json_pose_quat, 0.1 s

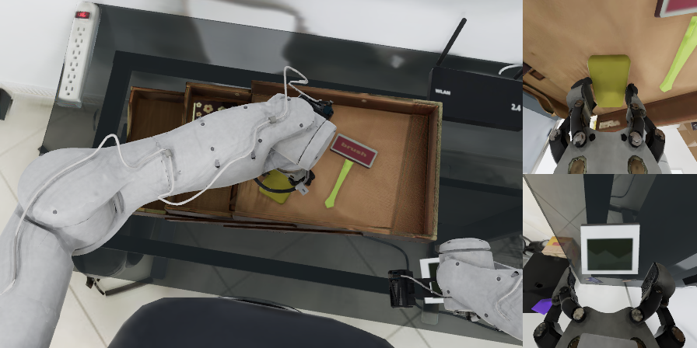R 289 -372 53, 5 -25 -97, 98 21 0, 120. L 427 -17 128, 0 0 -100, -41 -91 0, 55. Camera 191 -9 1068, 24 4 -97, 16 -99 0
{"right": {"position": [0.289, -0.372, 0.053], "rotation": [0.100, 0.623, 0.772, -0.081], "gripper": 0.120}, "left": {"position": [0.427, -0.017, 0.128], "rotation": [0.001, 0.978, -0.209, -0.001], "gripper": 0.055}}

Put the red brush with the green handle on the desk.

{"right": {"position": [0.290, -0.372, 0.053], "rotation": [0.099, 0.623, 0.772, -0.082]}, "left": {"position": [0.429, -0.016, 0.129], "rotation": [0.000, 0.978, -0.208, 0.003], "gripper": 0.014}}
